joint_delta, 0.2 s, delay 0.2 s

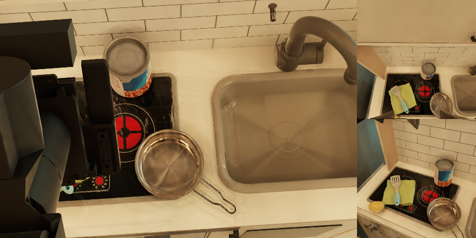R joints 1 72 71 -42 1 0, 334 4 292, 72 0 -69, 1 -100 0, 73. Camera 180 -101 811, 29 -2 -96, -7 -100 0

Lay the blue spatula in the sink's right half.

R498488434564472472465
